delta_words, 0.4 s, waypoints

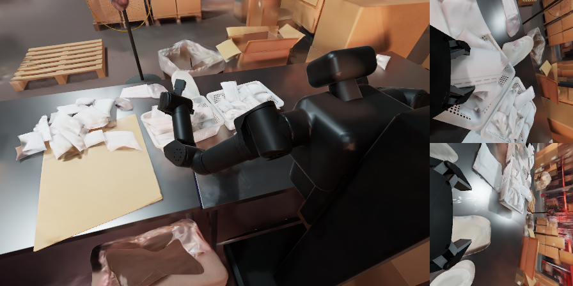R 650 704 950, -53 59 61, 76 1 65, 107. L -157 730 933, 20 72 66, 95 0 -30, 68. Camera 899, 0 72 69, 100 0 0

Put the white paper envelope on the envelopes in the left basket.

L down 11 near 1 tipaway 0 close 40
